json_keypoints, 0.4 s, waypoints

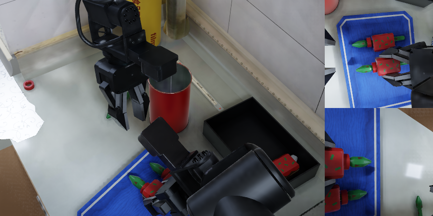R 321 -30 62, -16 54 -83, 96 29 1, 42. L 335 91 157, -6 -29 -96, -98 -16 11, 32. Camera 90 -409 829, 35 55 -76, 85 -53 0
{"right": {"points": [340.6, -94.5, 160.9, 291.9, -38.6, 61.7, 351.0, -20.5, 62.1]}, "left": {"points": [341.3, 125.7, 272.2, 309.2, 87.1, 160.1, 359.9, 95.6, 154.6]}}

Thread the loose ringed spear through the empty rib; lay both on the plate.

{"right": {"points": [339.6, -95.2, 136.0, 284.4, -41.3, 36.9, 355.1, -19.6, 36.9]}, "left": {"points": [341.4, 125.1, 272.4, 309.1, 86.6, 160.3, 360.7, 95.4, 154.7]}}
